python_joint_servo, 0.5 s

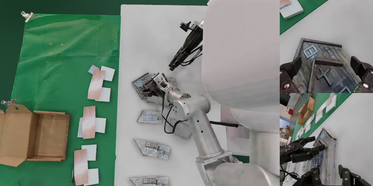R joints -7 27 -68 59 115 -77 21, 134 -224 62, 50 69 -53, 1 -61 -79, 47. L joints -31 -8 156 -95 -164 -54 61, 258 -136 39, 45 -41 -79, -67 -74 0, 100. Camera 279 105 990, 2 -18 -98, -100 -9 0
right.servo_j([-0.124, 0.479, -1.181, 1.036, 2.004, -1.344, 0.372])
right.gripper.move(0.047)
left.servo_j([-0.537, -0.148, 2.729, -1.655, -2.862, -0.937, 1.057])
left.gripper.move(0.100)

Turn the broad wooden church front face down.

right.gripper.move(0.048)
left.servo_j([-0.542, -0.158, 2.736, -1.629, -2.872, -0.901, 1.059])
left.gripper.move(0.052)
